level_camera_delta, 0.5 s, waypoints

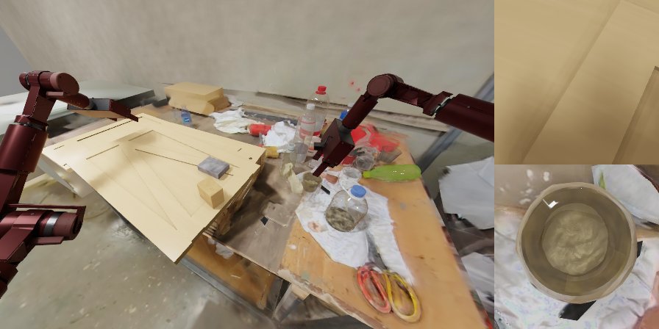R 269 395 471, -25 97 8, 30 0 95, 92. L -549 307 687, 4 67 74, 100 1 -6, 91. Base. Camera 529, 0 64 77, 100 0 0

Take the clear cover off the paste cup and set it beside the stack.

R497559498496498488499 L500500500500500500501 B500500501
